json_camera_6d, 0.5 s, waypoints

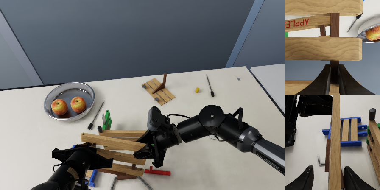R -12 161 556, -82 45 36, 10 -51 85, 37. L -158 159 573, 6 -18 98, -99 -17 3, 11. Camera 746, 0 -65 -76
{"right": {"position": [-0.012, 0.161, 0.556], "rotation": [-0.567, -0.733, -0.375, 0.100, -0.513, 0.853], "gripper": 0.037}, "left": {"position": [-0.158, 0.159, 0.573], "rotation": [-0.159, 0.968, 0.193, -0.985, -0.168, 0.032], "gripper": 0.011}}

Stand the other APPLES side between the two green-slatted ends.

{"right": {"position": [-0.013, 0.158, 0.560], "rotation": [-0.562, -0.736, -0.377, 0.116, -0.521, 0.846], "gripper": 0.036}, "left": {"position": [-0.157, 0.159, 0.573], "rotation": [-0.160, 0.968, 0.194, -0.985, -0.169, 0.032], "gripper": 0.000}}
